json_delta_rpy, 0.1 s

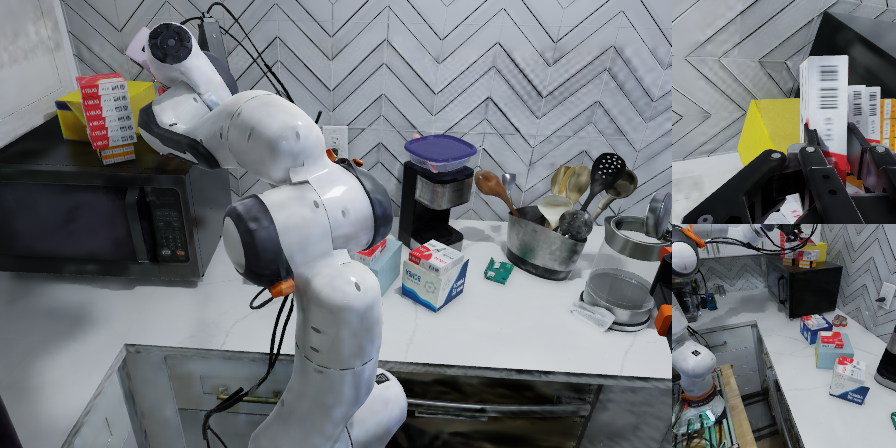R 654 308 506, 87 19 -45, -42 -19 -89, 24. Camera -502 21 835, 86 -5 -51, -5 -100 1

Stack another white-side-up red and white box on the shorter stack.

{"arm": {"position": {"x": 8.0, "y": 6.5, "z": -6.0}, "rotation": {"roll": 0.0, "pitch": 0.1, "yaw": -0.2}, "grip": 0.00}}
